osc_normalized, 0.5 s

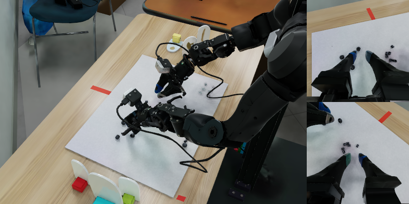R 374 -43 43, 53 51 -68, 69 -72 -1, 19. L 412 103 46, 72 -24 -65, -31 -95 0, 25. Camera 58 711 870, 28 -63 -73, -91 -40 0

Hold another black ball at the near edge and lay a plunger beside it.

[0.005, 0.004, 0.000, -0.003, 0.006, -0.004, 0.61, -0.004, -0.004, -0.007, -0.007, 0.001, -0.003, 0.46]
